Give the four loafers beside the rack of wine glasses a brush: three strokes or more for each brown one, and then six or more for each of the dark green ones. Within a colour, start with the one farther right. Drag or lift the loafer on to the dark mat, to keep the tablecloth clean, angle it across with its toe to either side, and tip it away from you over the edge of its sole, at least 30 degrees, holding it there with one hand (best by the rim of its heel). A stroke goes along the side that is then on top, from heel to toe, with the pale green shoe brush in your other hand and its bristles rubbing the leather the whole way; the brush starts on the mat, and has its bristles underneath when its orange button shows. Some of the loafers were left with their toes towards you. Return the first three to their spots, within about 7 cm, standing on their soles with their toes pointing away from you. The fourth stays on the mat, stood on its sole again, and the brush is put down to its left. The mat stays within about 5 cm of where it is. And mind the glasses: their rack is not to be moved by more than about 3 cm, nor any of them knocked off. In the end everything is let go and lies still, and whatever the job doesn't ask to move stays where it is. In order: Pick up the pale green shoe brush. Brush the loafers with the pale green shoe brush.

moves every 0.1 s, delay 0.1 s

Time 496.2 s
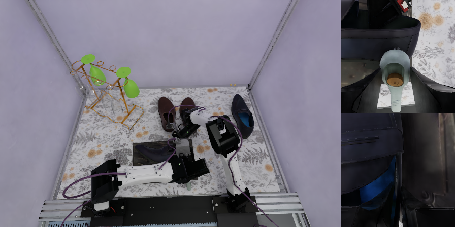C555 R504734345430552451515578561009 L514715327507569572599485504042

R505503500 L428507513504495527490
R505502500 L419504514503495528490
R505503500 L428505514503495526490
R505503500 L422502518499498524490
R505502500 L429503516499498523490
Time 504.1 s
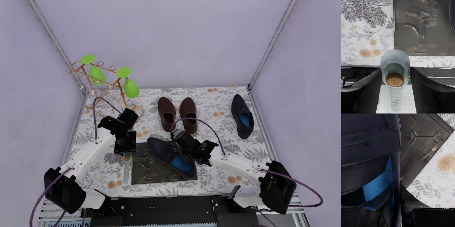C555 R515718334470586541577497564008 L448705333498599516600501506042

R502502500
R502502499
R502502500
R501502499
R502502500
R502502500
R502515500498502501493 L503513506
R501527499497505503493 L507527512
R501537499496507504493 L509536516
R501538498495507503493 L509546515
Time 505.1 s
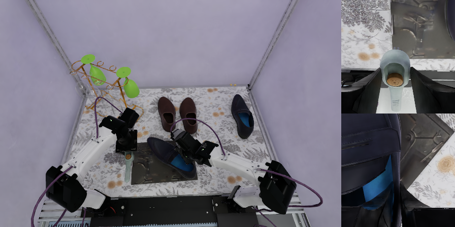C555 R515720335469585542578497563008 L450708336499599517600500506042

R499530498496505503493 L509547516
R496520499498504504493 L509544516
R495512500499503505493 L508545515
R497509499499503504493 L506547513
R499509498498503502493 L505546510
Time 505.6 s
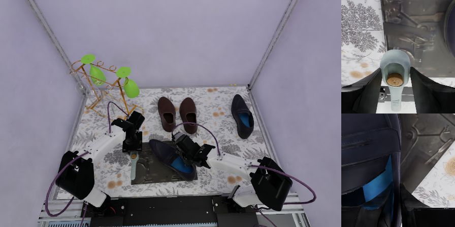C555 R515728335469586541579500561008 L452725342498599515600501506042

R501510496498503501493 L503538506
R502510496497502501493 L502528503
R502510496497502501528 L500517501502499499528
R502509496497502500528 L499510498501499499528
R502507496498501500525 L498508496499499500526
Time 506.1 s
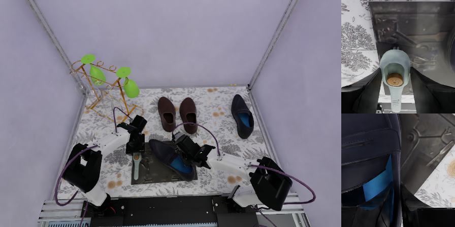C555 R514728336466584543580502559033 L454734345499598518600500506066

R507510492496500496500 L498507493
R511511491496500495500 L497507492
R511510491496500494500 L497507492
R510509492496500495500 L497506492
R510489490497500496500 L497486491
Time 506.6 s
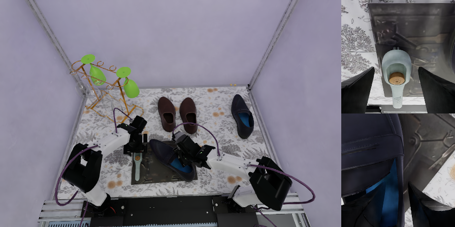C555 R514729335467584542581503558035 L453736345499599517600500506069

R510470488498500497500 L497467490
R509449486 L494448481
R505430489 L493432475
R505426488503500502500 L490430466
R509433483 L487436458
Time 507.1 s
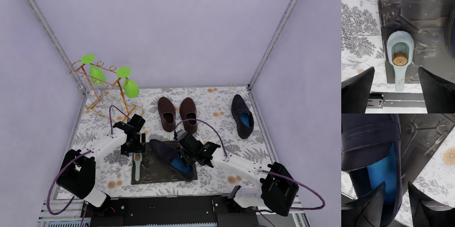C555 R517714332467585541581504558035 L452722340500598519600499506069

R511458484499499497500 L487459464
R510477488499500496500 L490477475496500502500
R508491492500500497500 L494489488497500502500
R505493495 L497492494
R501491498 L498492497
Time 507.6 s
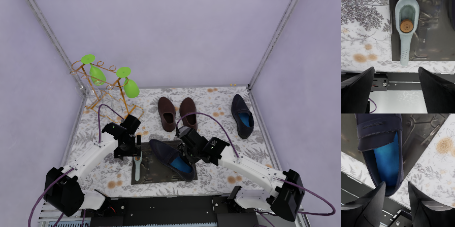C555 R519706329470587538582503558035 L450713331499599516600500506069

R500490500503499500500 L499492499
R499490501503499501500 L500493500
R499491502503500501500 L500495501
R498493502503500501500 L500497500
R499496501
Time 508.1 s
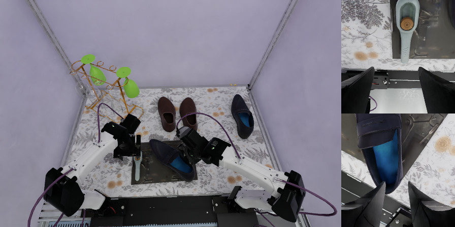C555 R519704328470586540581502558035 L449712331498599515600501506069

hold
hold
hold
hold
hold
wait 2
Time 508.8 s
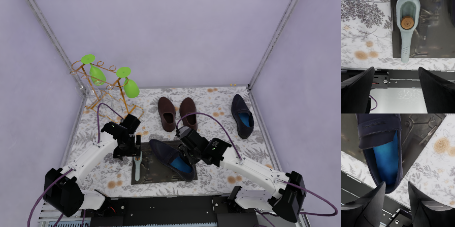C555 R519704328470586541581501558035 L449711330498599515600501506069

hold
hold
hold
hold
hold
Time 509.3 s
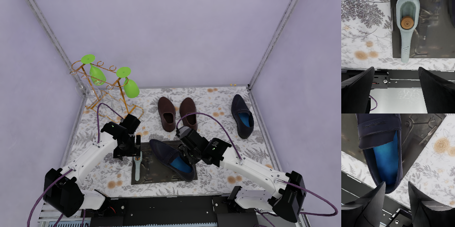C555 R519704328470586541581501558035 L449711330499599516600501506069

hold
hold
hold
hold
hold
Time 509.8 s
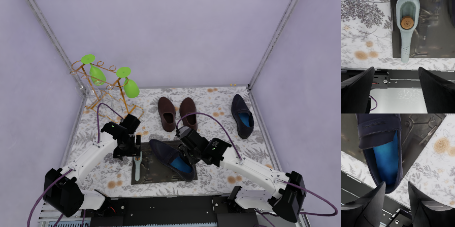C555 R519704328470586541581501558035 L449711330499599516600501506069

done
